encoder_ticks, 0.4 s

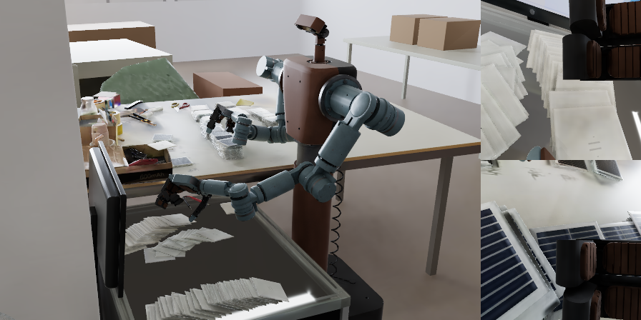R joints 109 -119 60 77 -109 -132 -81, 280 -425 156, 56 -2 -83, 47 83 29, 145, tips -79 -43 124, -125 -204 91, -100 -217 86, -14 -81 62, 5 -92 53. L joints -118 -98 -104 48 -73 -62 -37, 584 127 47, 43 35 -83, 73 -68 10, 114, tips -78 58 117, -104 185 106, -79 196 104, -12 83 61, 8 92 53. Camera 942 1738 838, -32 -88 -34, -94 34 0
3288,690,2727,2922,809,550,1122,145,-79,-43,124,-125,-204,91,-100,-217,86,-14,-81,62,5,-92,53,702,936,867,2593,1212,1342,1624,114,-78,58,117,-104,185,106,-79,196,104,-12,83,61,8,92,53

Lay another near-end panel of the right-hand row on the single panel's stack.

3288,690,2727,2922,809,550,1122,144,-79,-43,124,-125,-204,91,-101,-217,86,-14,-81,62,5,-92,53,695,937,864,2579,1210,1343,1634,116,-77,58,117,-104,185,107,-78,195,104,-12,83,61,8,92,53
